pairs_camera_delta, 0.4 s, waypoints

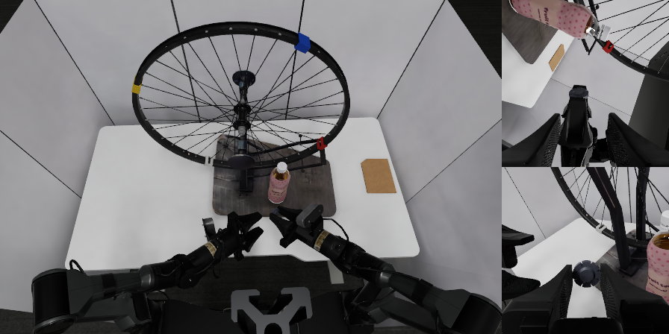R 74 131 837, -75 -40 52, 66 -49 58, 28. L 15 151 801, 78 -41 47, -7 -81 -59, 47. Camera 1035, 0 -50 -87

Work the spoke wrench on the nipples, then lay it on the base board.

R: position x=-8 y=+1 z=-11 rotation rx=+1.7 ry=-2.5 rz=-0.9 grip=-28 | L: position x=+2 y=-1 z=-1 rotation rx=+0.4 ry=+0.3 rz=+0.0 grip=-1
